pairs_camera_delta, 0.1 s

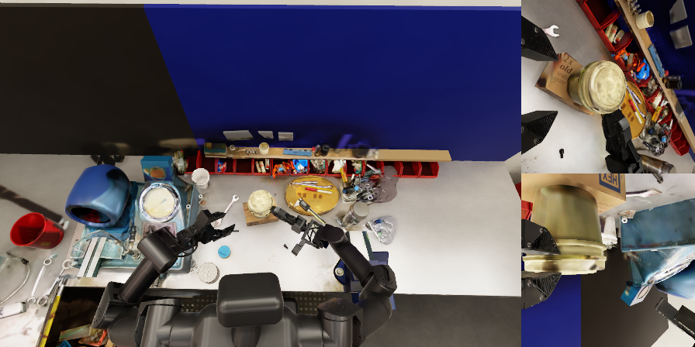R 61 172 1266, -84 -47 27, -3 -47 -88, 21. L -139 205 1159, 59 -16 79, 65 67 -35, 60. Camera 1402, -1 -45 -89

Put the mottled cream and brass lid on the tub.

R: position x=+0 y=+0 z=+0 grip=-21 | L: position x=+0 y=+0 z=+0 rotation rx=+0.0 ry=+0.1 rz=-0.1 grip=-4
